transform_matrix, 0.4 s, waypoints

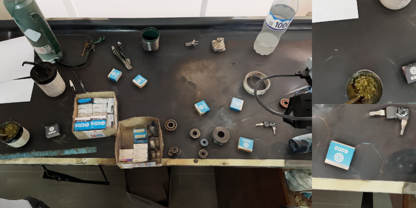R 234 -315 228, 28 6 -96, 6 -100 -5, 55. L 273 479 309, 47 2 -88, 1 -100 -2, 98. Camera -3 0 708, 49 3 -87, 2 -100 -3
right matrix: 0.958 0.056 0.280 0.234 0.040 -0.997 0.062 -0.315 0.283 -0.049 -0.958 0.228; gripper: 0.055
left matrix: 0.884 0.012 0.467 0.273 0.004 -1.000 0.019 0.479 0.467 -0.015 -0.884 0.309; gripper: 0.098

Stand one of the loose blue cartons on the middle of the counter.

right matrix: 0.929 -0.229 0.292 0.207 -0.215 -0.973 -0.078 -0.263 0.302 0.009 -0.953 0.079; gripper: 0.054
